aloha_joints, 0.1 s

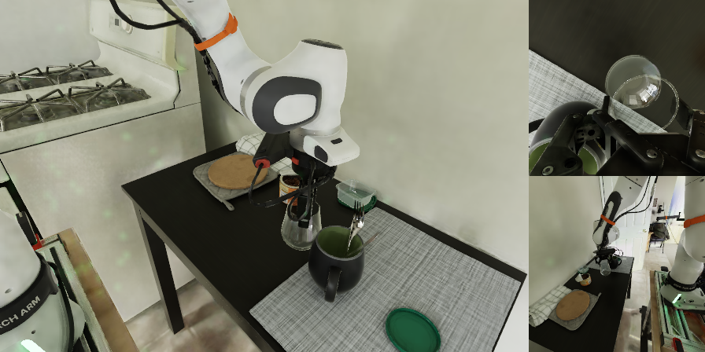R joints -7 15 -5 -135 2 151 40, 504 -113 90, 0 0 -100, 82 57 0, 75. Camera 99 -438 520, 55 63 -54, 75 -66 1
[-0.127, 0.262, -0.094, -2.351, 0.030, 2.631, 0.699, 0.86]

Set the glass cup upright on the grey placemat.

[-0.120, 0.215, -0.098, -2.329, 0.021, 2.557, 0.711, 0.40]
